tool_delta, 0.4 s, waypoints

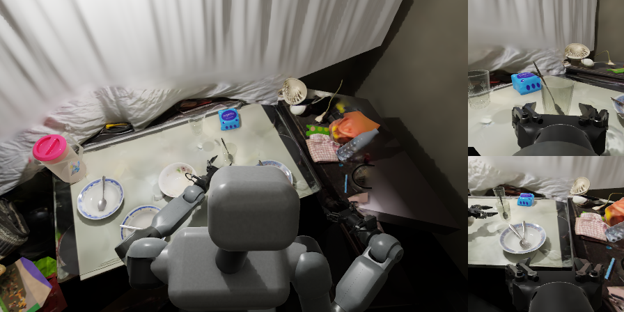R 454 1144 450, -31 58 76, 92 -2 39, 89. L -19 1285 746, 47 22 85, 88 0 -48, 88. Camera 1372, 2 86 51, 100 -3 0

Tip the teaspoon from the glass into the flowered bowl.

L496499559500500500501
